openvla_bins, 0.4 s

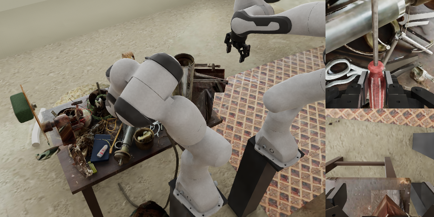R 350 -254 1388, 3 67 74, 52 62 -58, 85. L -91 -11 1413, 33 43 84, 48 -84 25, 18. Camera 1150, -1 -68 -73

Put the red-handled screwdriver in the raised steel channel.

128 128 128 128 128 128 255 127 95 103 141 163 205 0
